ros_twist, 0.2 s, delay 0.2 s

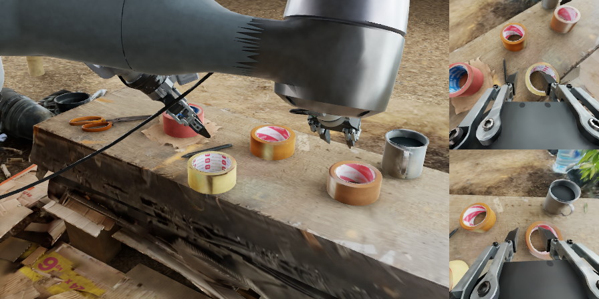R 600 -393 98, 64 5 -77, 7 -100 0, 43. L 493 -136 102, 50 -41 -76, -64 -77 0, 44. Camera -258 -671 561, 74 47 -48, 54 -84 0

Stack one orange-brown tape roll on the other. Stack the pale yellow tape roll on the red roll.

right_twist: {linear: {x: -0.006, y: -0.054, z: 0.003}, angular: {x: 0.00, y: 0.00, z: 0.00}}
right_gripper: {position: 0.044}
left_twist: {linear: {x: 0.002, y: 0.002, z: 0.000}, angular: {x: 0.00, y: 0.00, z: 0.00}}
left_gripper: {position: 0.044}
